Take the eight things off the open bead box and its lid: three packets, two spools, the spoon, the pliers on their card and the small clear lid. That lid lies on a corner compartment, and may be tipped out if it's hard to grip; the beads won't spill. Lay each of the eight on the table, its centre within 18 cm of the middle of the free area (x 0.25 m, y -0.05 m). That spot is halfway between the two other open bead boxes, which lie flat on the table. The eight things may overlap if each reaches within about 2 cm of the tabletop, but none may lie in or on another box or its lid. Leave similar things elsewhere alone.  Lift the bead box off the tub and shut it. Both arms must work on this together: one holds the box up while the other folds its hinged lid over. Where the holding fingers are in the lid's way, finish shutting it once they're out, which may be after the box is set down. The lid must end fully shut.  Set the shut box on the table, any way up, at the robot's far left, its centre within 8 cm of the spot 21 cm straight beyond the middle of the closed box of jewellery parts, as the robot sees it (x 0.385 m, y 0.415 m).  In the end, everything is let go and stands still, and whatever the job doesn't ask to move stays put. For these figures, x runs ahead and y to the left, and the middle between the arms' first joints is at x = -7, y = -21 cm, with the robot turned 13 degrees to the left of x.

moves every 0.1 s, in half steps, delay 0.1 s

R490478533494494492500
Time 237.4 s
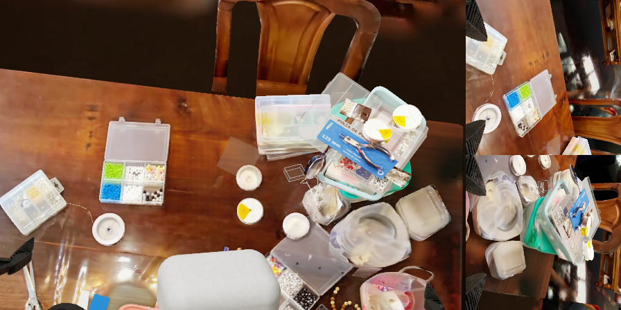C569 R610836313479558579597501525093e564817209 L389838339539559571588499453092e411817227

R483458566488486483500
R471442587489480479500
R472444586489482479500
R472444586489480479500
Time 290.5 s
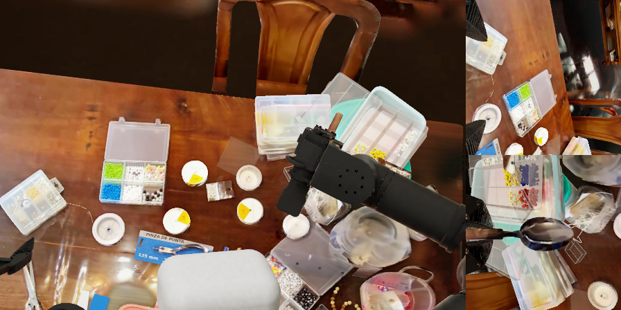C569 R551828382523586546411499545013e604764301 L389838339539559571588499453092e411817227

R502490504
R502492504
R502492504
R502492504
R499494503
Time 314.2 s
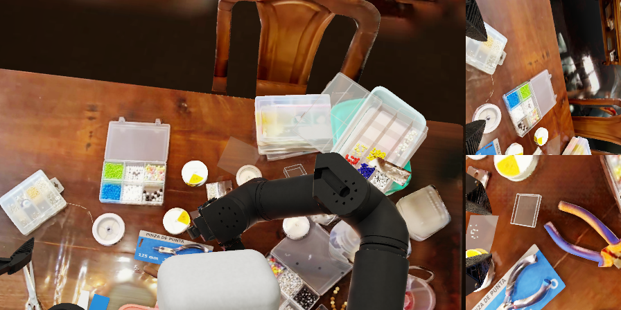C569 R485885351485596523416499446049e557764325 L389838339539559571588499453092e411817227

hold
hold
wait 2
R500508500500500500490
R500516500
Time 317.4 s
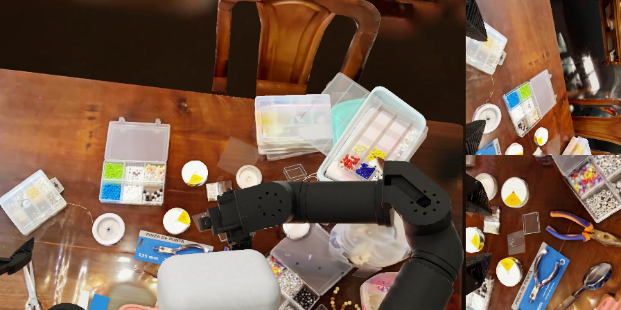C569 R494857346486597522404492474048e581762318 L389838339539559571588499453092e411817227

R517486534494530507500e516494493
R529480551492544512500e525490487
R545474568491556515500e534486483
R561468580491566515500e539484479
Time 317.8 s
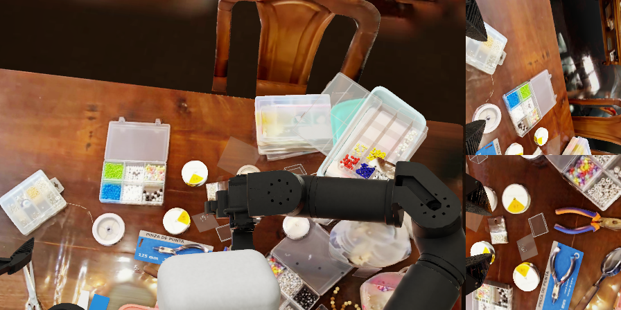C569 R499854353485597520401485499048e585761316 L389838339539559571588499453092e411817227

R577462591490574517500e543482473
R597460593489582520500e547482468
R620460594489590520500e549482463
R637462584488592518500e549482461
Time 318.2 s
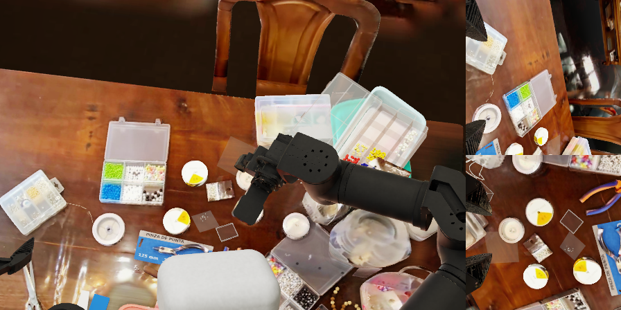C569 R516847371484596521420475554048e594757310 L389838339539559571588499453092e411817227

R653464570488594518500e547482458
R661466549488594518500e545482454
R662470525486590517500e543484453
R657474503483586516500e539486454
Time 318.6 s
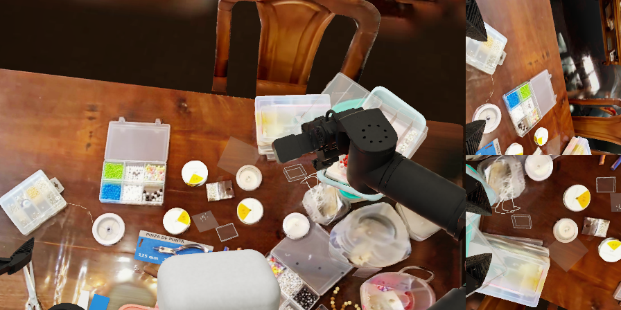C569 R548841382486597521477476594048e604754301 L389838339539559571588499453092e411817227

R645480487483582516500e535488454
R627484471483574516500e531490456
R607486460482564514500e526492460
R586488458484554514500e521494464
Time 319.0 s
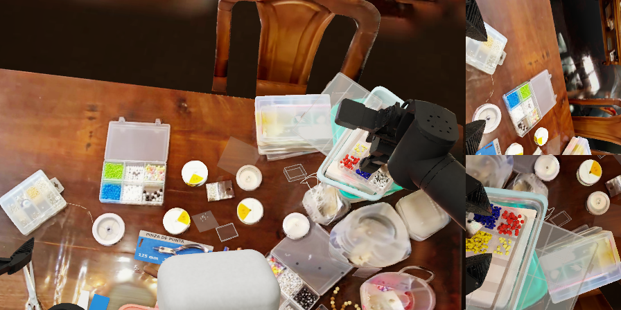C569 R576838377486598516535490593048e611752292 L389838339539559571588499453092e411817227

R561490460487542510500e518494470
R543492468491530508500e512496477
R521494484496516506500e507498486
R511496495498506501500e502500495
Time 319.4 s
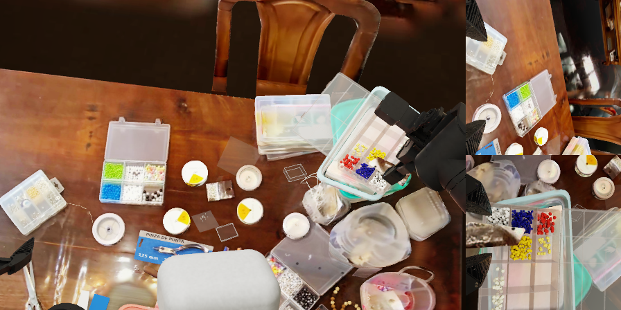C569 R588837370482598511559502580048e614751287 L389838339539559571588499453092e411817227

hold
hold
hold
hold
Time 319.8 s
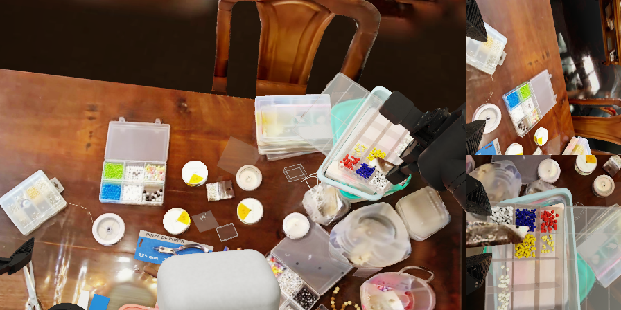C569 R589836369482598511561502579048e614751287 L389838339539559571588499453092e411817227

R498510501
R496520502
R495524502
R495524502
R495522504
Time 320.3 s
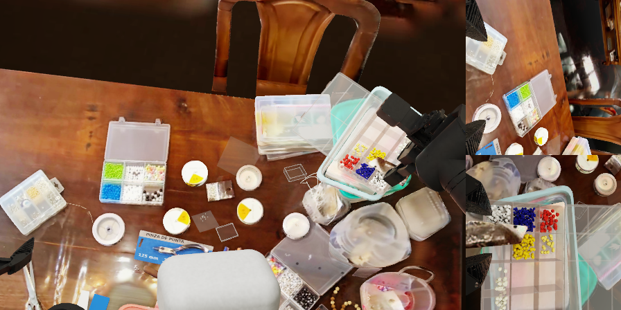C569 R588840370483598511561502579048e614752288 L389838339539559571588499453092e411817227

R495522502
R496514502
R498506501
R499500503500502500494
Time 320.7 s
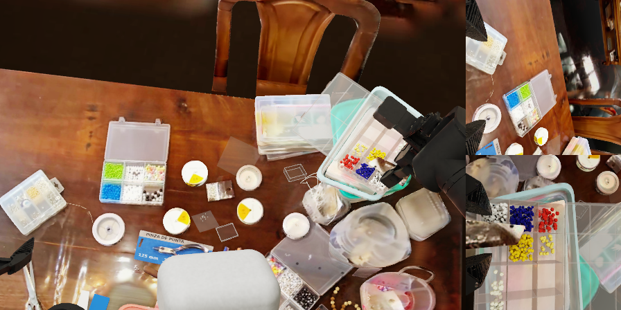C569 R587843370483598511561502579048e613754288 L389838339539559571588499453092e411817227

R498500501500502500494
R498500501500500500488
R500500500500500500488
R500500500500500500488
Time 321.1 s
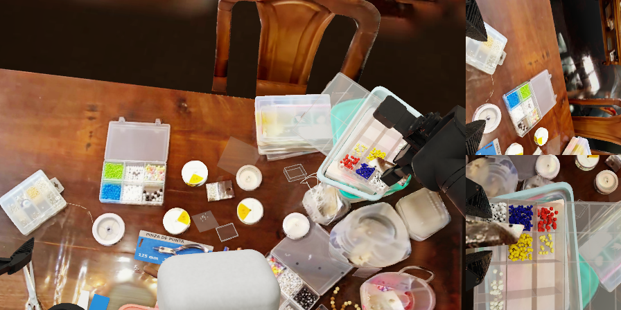C569 R587843370483598511561502579039e613754289 L389838339539559571588499453092e411817227

R500500500500500500488
R500500500500500500488
R500500500500500500488
R500500500500500500494
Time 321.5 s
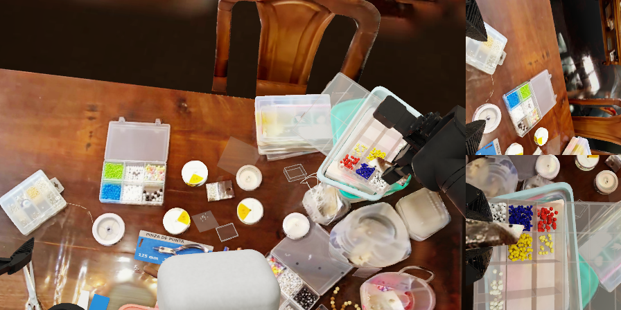C569 R587843370483598511561502579033e613754289 L389838339539559571588499453092e411817227

R500500500500500500494
R492476501500500500494
R483452501500498500504
R446434506507492506500
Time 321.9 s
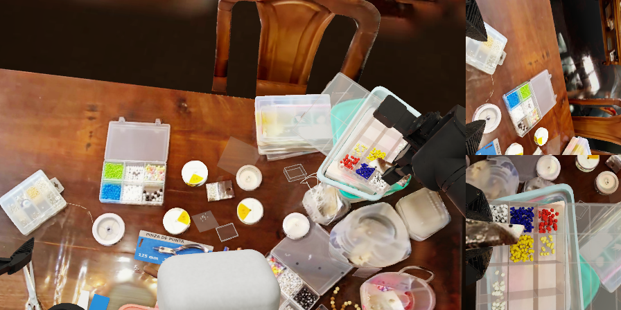C569 R587841370483598510561503579033e613753289 L389838339539559571588499453092e411817227

R419430505508486509500
R409432501508484509500
R407434502508486509500
R405434502508486509500
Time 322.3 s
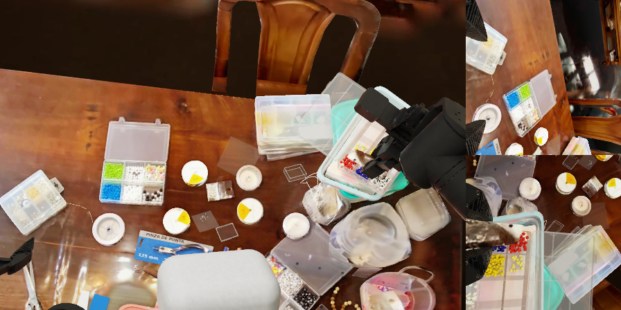C569 R571828370476596512554503584033e612749289 L389838339539559571588499453092e411817227

R405434502510486509500
R443458503507490506500
R482484504
hold
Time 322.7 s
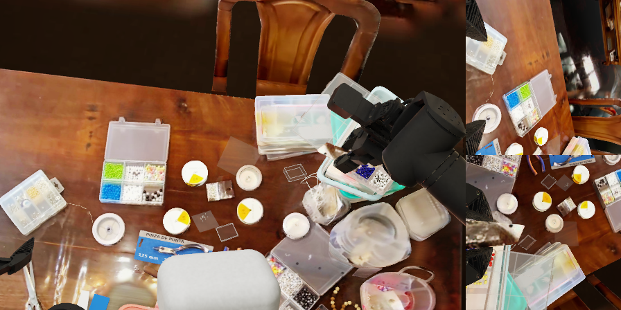C569 R556819370470594515547501588033e611747292 L389838339539559571588499453092e411817227

hold
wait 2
R495508504e496502506
R476532519501498497500e483514527
R446570532500496496500e464532553
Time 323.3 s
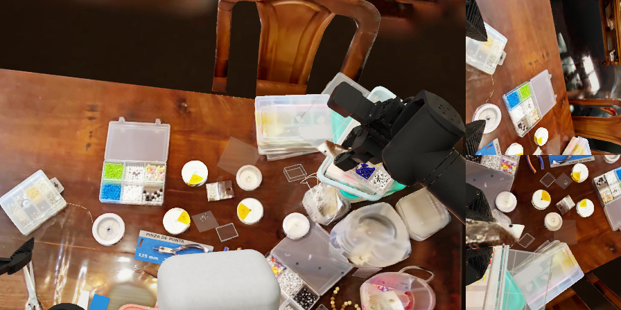C569 R556819372470594516547500588033e609748294 L389838339539559571588499453092e411817227

R413604540502494495500e444552572
R382632539501492497500e426572580
R350652522499492503500e410592579
R329664503500494504500e396608567
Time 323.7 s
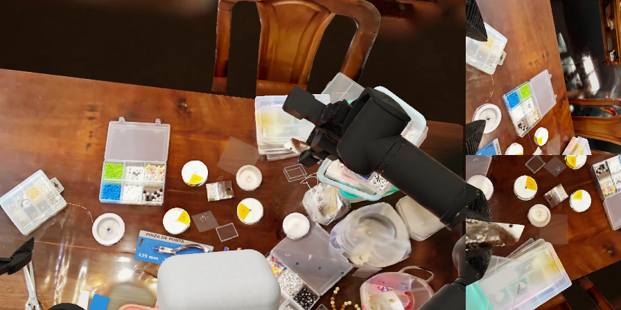C569 R537841381473595518544496590033e597759307 L389838339539559571588499453092e411817227

R313664477499494507500e386616550
R307652454497496508500e382616530
R320630437496498511500e387606512
R341602432494500511500e404590496
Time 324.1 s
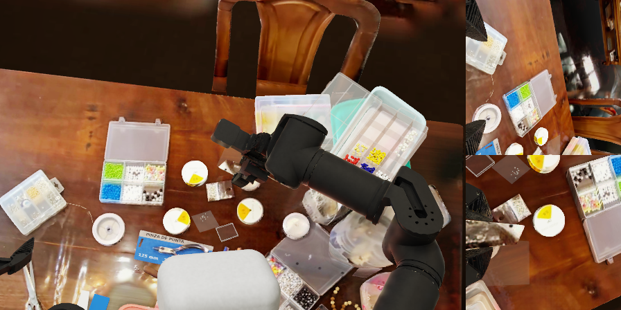C569 R500872378469593518541496591033e575780317 L389838339539559571588499453092e411817227

R380574441495502509500e423568490
R426542460498502505500e452540490
R471516484e481516495
R495502498
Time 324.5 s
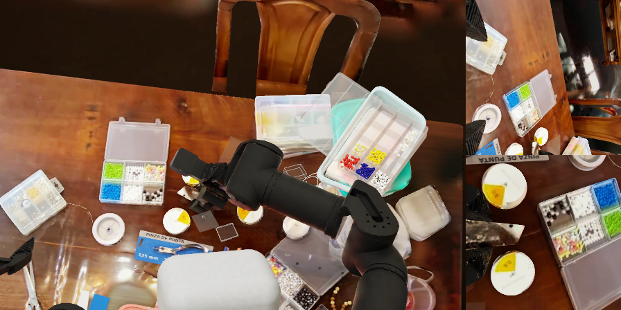C569 R479885368465592517541499591033e562792316 L389838339539559571588499453092e411817227

hold
hold
hold
R499512498498500501490
R499522498
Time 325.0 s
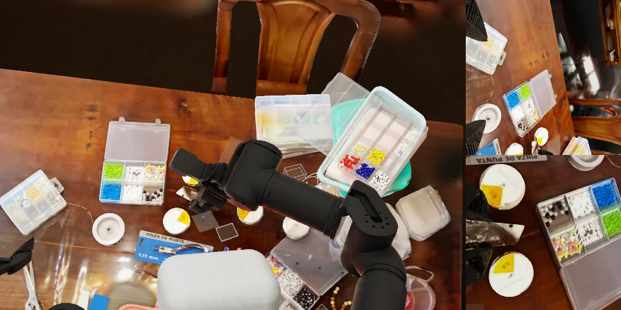C569 R478885368464592517541500591033e561792315 L389838339539559571588499453092e411817227

R501530497
R501534493
R504524494499500498514
R503512492499500498512
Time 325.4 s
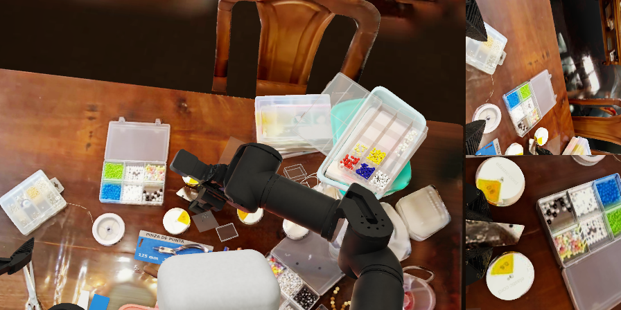C569 R478889369464592517542500591033e560794315 L389838339539559571588499453092e411817227

R502506495499500498510
R500504496
R500504496
R500504496
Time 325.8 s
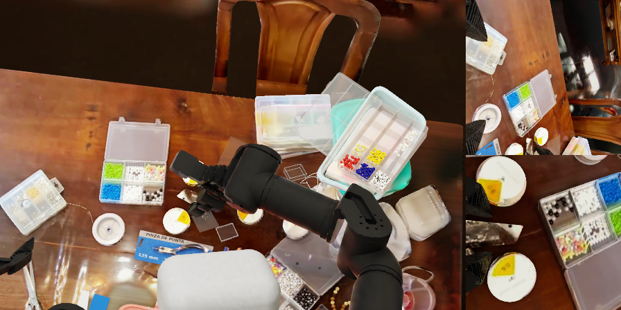C569 R478890368464592517542500591044e559794315 L389838339539559571588499453092e411817227

R501504497
R501504497
R514468507501494497500
R526434515500490496500
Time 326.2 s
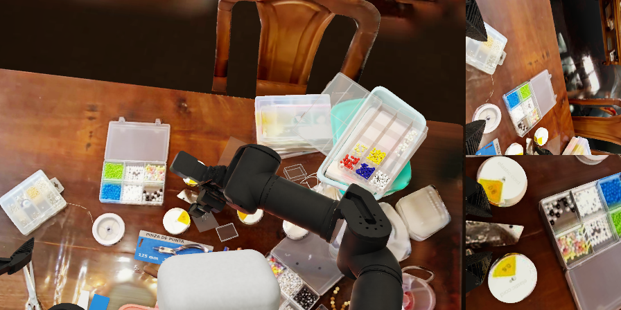C569 R479889368465592515541500591044e560793315 L389838339539559571588499453092e411817227

R552416543502482490473
R570422555503474486473
R585426563505472481480
R586428561505472481493
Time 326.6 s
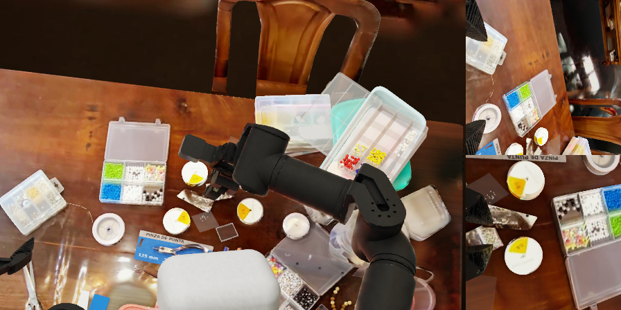C569 R489875374469595509527499596022e564780320 L389838339539559571588499453092e411817227

R586428563505472481500
R588428562503474481500
R587428560503474481500
R587428560503474481500
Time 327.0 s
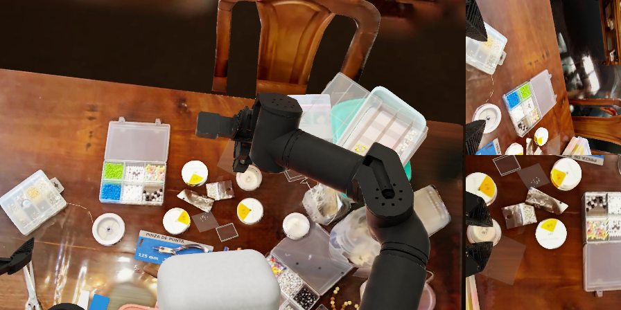C569 R505861384480598504505497600018e566764323 L389838339539559571588499453092e411817227

R587428560503474481500
R587426560504476483500
R585428559504476483500
R587428558503474481500
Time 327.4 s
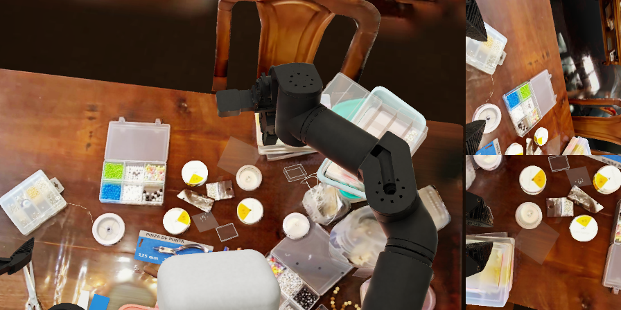C569 R521847394491600501484497599018e567754324 L389838339539559571588499453092e411817227

R584428557503474481500
R582428558504476483500
R551456537502488490500
R520484515
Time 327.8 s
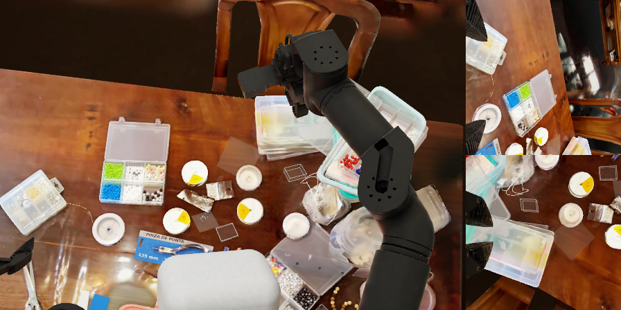C569 R537834404502600502466499594018e564750324 L389838339539559571588499453092e411817227

hold
hold
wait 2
R523500503503492492500e512494497
R579504505510474478500e539480489
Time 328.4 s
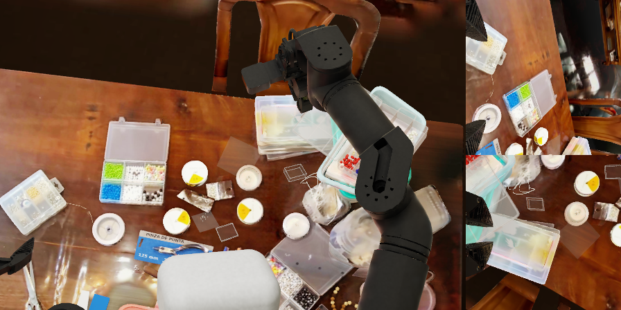C569 R539833406504600502465499593018e565749324 L389838339539559571588499453092e411817227

R642508495511454465500e572464475
R680518467506444458500e591456462
R676530434495442463500e594458455
R641534414485450471500e578466455
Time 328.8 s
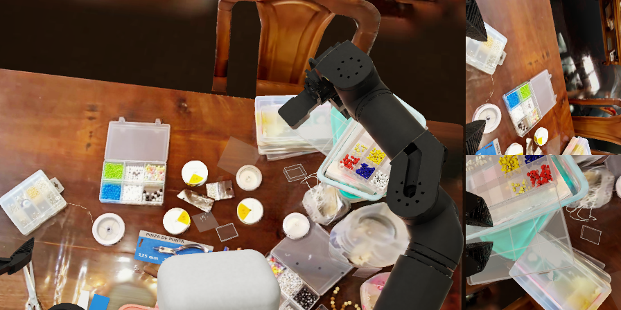C569 R567837402525596513435507575018e577744319 L389838339539559571588499453092e411817227

R590524432486470484500e549478468
R532510468494488496500e520490485
R507498495
R499496503
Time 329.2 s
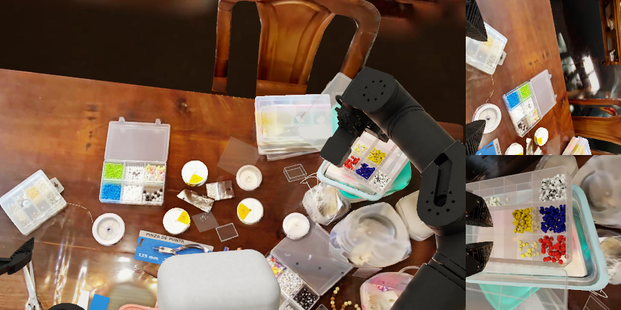C569 R582841391532594511423519561018e587740314 L389838339539559571588499453092e411817227

hold
hold
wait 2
R503508503 L510500502509508505467
R508520503 L519498503518516512467
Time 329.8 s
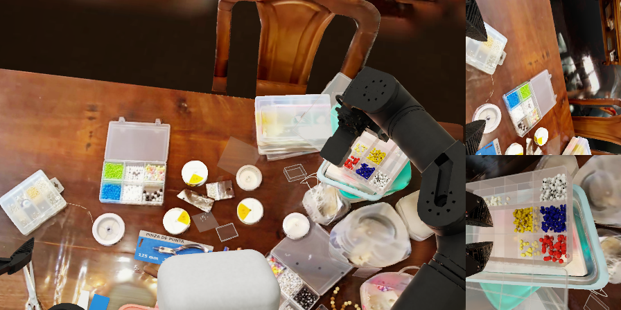C569 R582841391532594512423518561018e587740314 L389838340539558571587501451090e411817226

R511530500 L522504501521518513472
R508532499 L521506502518516512488e497474464
R509530500 L522506501518516512500e483466462
R509530500 L522508495517520514500
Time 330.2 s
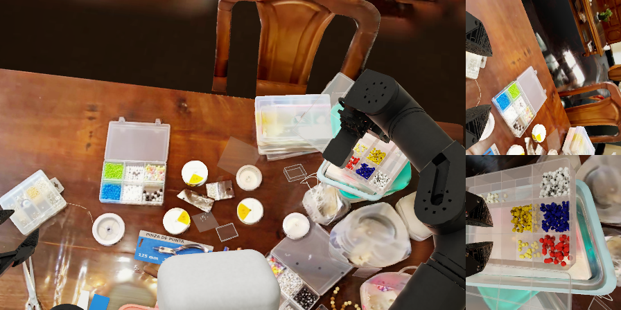C569 R584846392532594512423518561018e586743315 L393837341543550575580518442060e414815223

R511530500 L523508498518520512500
R509530500 L521506502518518512500e479478483
R504520498 L521504502521518513500e470472481
R501510497 L523508497517520514500
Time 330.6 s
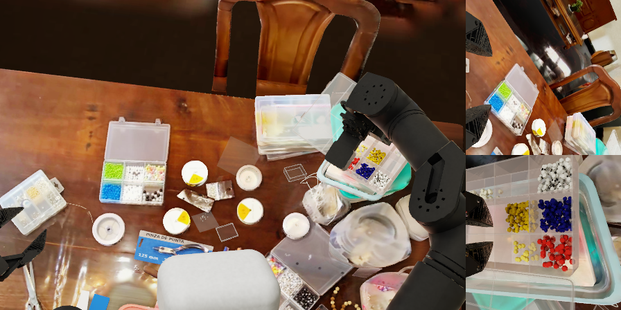C569 R586851392532594512423518561018e585746316 L398836342549543576568535436060e411812219

R499502498499500498482 L522508499518518512500
R499502498499500498482 L521504504521518513500e468484501
R499504498500500500489 L522504506521518513500e457478501
L523508498517520514500
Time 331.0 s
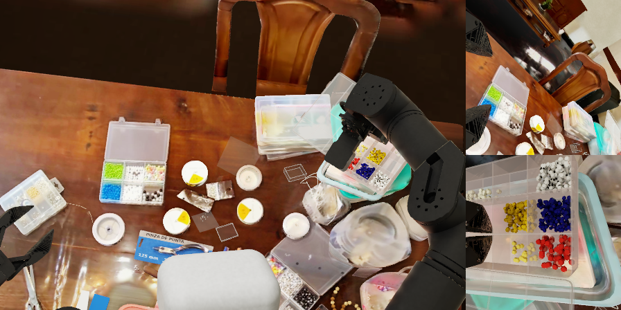C569 R586851392532594512423519561002e585746316 L402836343555536575555552435060e407810219

R499496498 L522508501517518514500
R499488498 L520502506521518513500
R500476500 L520500506521518513500e466496522
R501468502 L520500506521518513500e462494523
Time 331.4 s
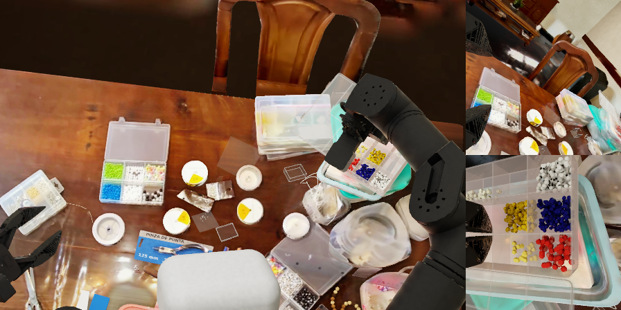C569 R586850392532594512423519561002e586746315 L407837343562531572540566437060e402810222

R499476503 L513506499510512507500
R497468503 L534484509510510507500
R497456503 L565460513518516512500
R466444502503508507499 L582446517523520514500
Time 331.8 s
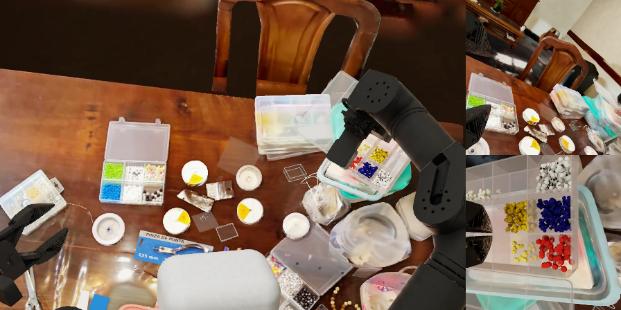C569 R586845391533594511423520561002e587743314 L413835344566529569529575440060e398810225

R432444495506516513499 L579448516523520514500e492504512
R412444493507516516499 L579446516523520514500e488502516
R413442490507514516499 L580448513522520515500
R415442491509514516499 L581446515523520512500
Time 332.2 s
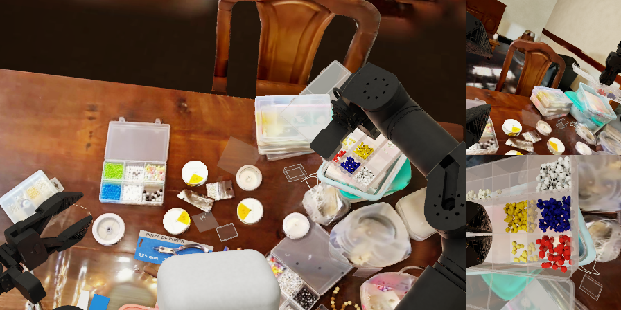C569 R575835389526596510429512569002e588737312 L429825347573526564513586450060e398811228

R415442491509514516499 L582446517523520514500
R415442489507514516499 L581448515523520514500
R415440489507516516499 L581444515523520514500
R415442489507516516499 L581446515523520514500
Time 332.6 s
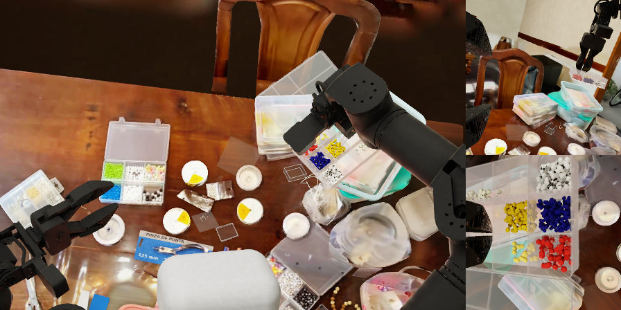C569 R559825387517598512438501578002e589731309 L445815350578524557498593464060e397815235

R415442489506514515499 L581446515523520514500
R415442489506514515499 L580448513521520513500
R415440489507514516499 L580448513522520515500
R415440489509514516499 L580448513523520514500
